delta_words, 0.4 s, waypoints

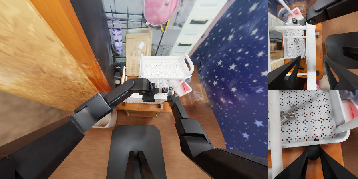R 321 700 317, 5 83 55, 99 1 -10, 31. L 119 455 217, 45 88 13, -9 19 -98, 66. Base. Camera 721, 0 87 50, 100 0 0

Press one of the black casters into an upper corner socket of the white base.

R right 4 near 4 tipaway 0 close 31 L near 1 tipright 1 close 1 B500500500
